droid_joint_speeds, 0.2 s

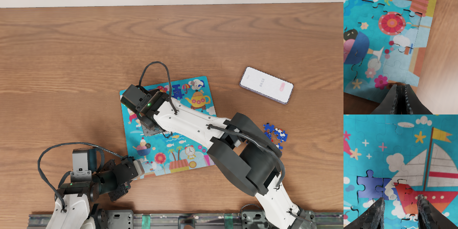R joints 52 127 90 -46 9 34, 296 78 29, 20 -1 -98, 28 -96 6, 34. L joints 2 55 4 -21 38 61, 138 157 20, 28 -60 -75, -90 -43 1, 0. Camera 27 30 890, 33 1 -95, 0 -100 -2

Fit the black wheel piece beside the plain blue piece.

[-0.16, -0.46, -0.57, 0.15, -0.11, -0.59, 0.63, 0.02, 0.03, 0.01, 0.01, 0.00, 0.02, 1.00]
